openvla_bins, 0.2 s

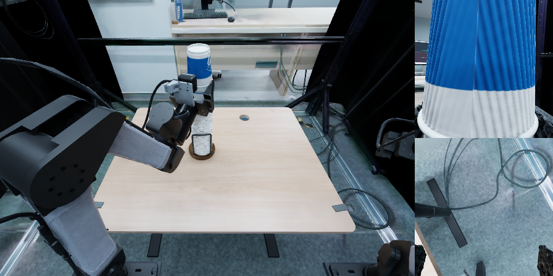R 540 57 497, 24 32 92, 88 33 -35, 93. L -21 -163 520, 35 -88 33, 92 26 -30, 74. Camera 547, -1 -70 -71

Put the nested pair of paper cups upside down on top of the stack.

128 128 128 128 128 128 255 128 128 128 128 128 128 192
